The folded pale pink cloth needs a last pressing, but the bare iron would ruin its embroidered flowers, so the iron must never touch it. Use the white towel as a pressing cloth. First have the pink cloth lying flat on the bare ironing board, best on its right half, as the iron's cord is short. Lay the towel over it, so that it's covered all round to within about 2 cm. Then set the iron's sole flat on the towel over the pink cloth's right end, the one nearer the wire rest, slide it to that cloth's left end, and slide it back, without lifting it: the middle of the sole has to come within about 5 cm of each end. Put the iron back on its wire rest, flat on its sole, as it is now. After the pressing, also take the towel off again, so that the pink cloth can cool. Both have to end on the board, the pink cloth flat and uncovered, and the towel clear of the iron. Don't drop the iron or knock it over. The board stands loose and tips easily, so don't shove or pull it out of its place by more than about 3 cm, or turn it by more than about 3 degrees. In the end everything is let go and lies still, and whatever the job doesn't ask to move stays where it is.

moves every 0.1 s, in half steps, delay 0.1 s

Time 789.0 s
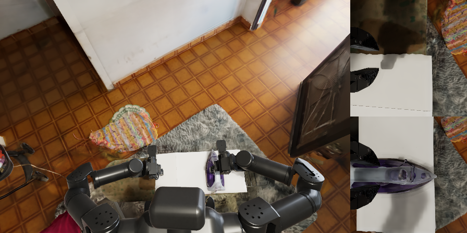C566 R556819303498600499600502503039e621715270 L466836301500600500600500508036e395735271

R572504512
R574504513
R576502512502502494490
R581500509
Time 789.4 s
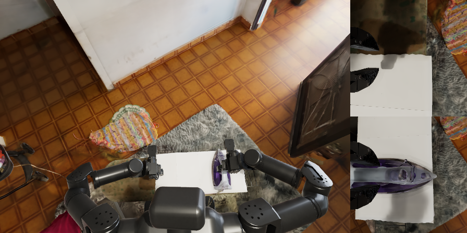C566 R565820304497600500600503504039e625711266 L466836301500600500600500508036e395735271

R577500510502504494490
R572498510
R572498510
R570502512
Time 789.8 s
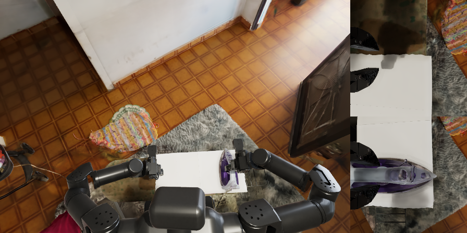C566 R578820305497600500600503503039e627707262 L466836301500600500600500508036e395735271

R558504510
R552502508
R556500507
R548498507
